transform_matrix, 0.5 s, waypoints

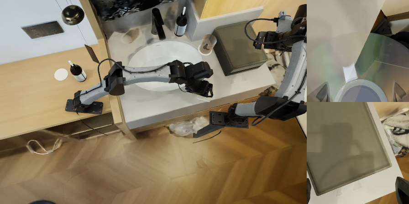R 275 -447 321, 48 0 -88, -1 -100 0, 98. L 87 -225 157, -11 -67 -73, -42 -63 65, 68. Camera -237 13 980, 30 1 -95, 8 -100 2
right matrix: 0.879 -0.007 0.476 0.275 -0.006 -1.000 -0.004 -0.447 0.476 0.001 -0.879 0.321; gripper: 0.098
left matrix: 0.901 -0.419 -0.111 0.087 -0.378 -0.635 -0.674 -0.225 0.211 0.649 -0.730 0.157; gripper: 0.068

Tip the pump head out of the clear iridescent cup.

right matrix: 0.879 -0.007 0.477 0.275 -0.006 -1.000 -0.004 -0.446 0.477 0.001 -0.879 0.321
left matrix: 0.770 -0.591 -0.240 0.073 -0.598 -0.539 -0.593 -0.067 0.221 0.600 -0.769 0.247; gripper: 0.028
